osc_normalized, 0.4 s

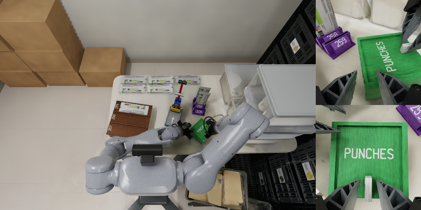R 307 -375 96, 20 18 -96, 67 -74 1, 23. L 340 -276 91, 44 -69 -57, -85 -53 0, 29. Camera -91 -32 1212, 48 -1 -88, -1 -100 1

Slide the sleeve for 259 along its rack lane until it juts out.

[0.054, 0.222, 0.211, 0.053, -0.068, 0.010, 0.42, 0.099, 0.482, 0.172, 0.161, -0.245, -0.166, 0.13]
